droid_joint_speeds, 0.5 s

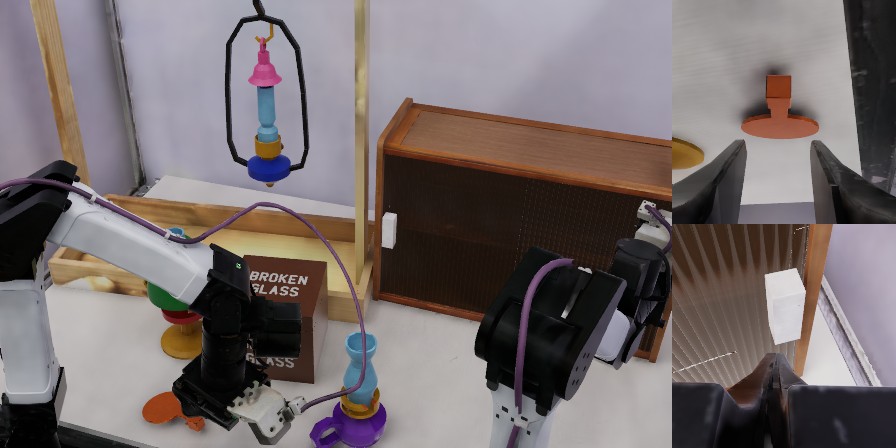R joints -21 88 42 36 -2 -1, 433 -459 179, 93 -31 -18, -32 -95 0, 0. L joints -66 95 59 -61 -7 39, 130 120 66, 6 16 -99, -96 27 -2, 36. Camera -545 -301 884, 79 26 -55, 31 -95 0

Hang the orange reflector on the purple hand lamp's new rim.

[0.00, 0.00, -0.01, 0.00, 0.00, 0.00, 1.00, 0.00, 0.00, 0.00, 0.00, 0.00, 0.00, 0.58]
